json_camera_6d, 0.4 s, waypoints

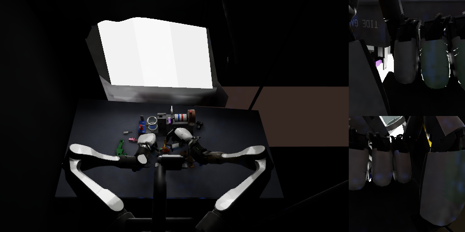R -43 152 1165, -97 23 6, 17 86 -48, 9, tips 30 89 67, 32 55 71, 19 75 5, 35 73 -7, 50 72 -24. L -99 193 1218, 74 21 63, -26 -79 56, 24, tips 38 -103 66, 38 -54 68, 19 -76 8, 34 -73 -5, 46 -74 -24. Camera 1137, 2 -57 -82
{"right": {"position": [-0.043, 0.152, 1.165], "rotation": [0.163, 0.457, 0.874, 0.174, 0.859, -0.481], "gripper": 0.009, "thumb": [0.030, 0.089, 0.067], "index": [0.032, 0.055, 0.071], "middle": [0.019, 0.075, 0.005], "ring": [0.035, 0.073, -0.007], "little": [0.050, 0.072, -0.024]}, "left": {"position": [-0.099, 0.193, 1.218], "rotation": [-0.616, 0.579, 0.534, -0.257, -0.789, 0.558], "gripper": 0.024, "thumb": [0.038, -0.103, 0.066], "index": [0.038, -0.054, 0.068], "middle": [0.019, -0.076, 0.008], "ring": [0.034, -0.073, -0.005], "little": [0.046, -0.074, -0.024]}}

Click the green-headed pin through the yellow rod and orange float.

{"right": {"position": [-0.042, 0.163, 1.172], "rotation": [0.201, 0.477, 0.855, 0.189, 0.838, -0.512], "gripper": 0.000, "thumb": [0.030, 0.090, 0.067], "index": [0.032, 0.055, 0.072], "middle": [0.019, 0.075, 0.005], "ring": [0.035, 0.073, -0.007], "little": [0.050, 0.072, -0.024]}, "left": {"position": [-0.089, 0.190, 1.218], "rotation": [-0.617, 0.582, 0.530, -0.267, -0.788, 0.555], "gripper": 0.030, "thumb": [0.039, -0.102, 0.066], "index": [0.038, -0.054, 0.068], "middle": [0.019, -0.076, 0.008], "ring": [0.034, -0.073, -0.005], "little": [0.046, -0.074, -0.024]}}
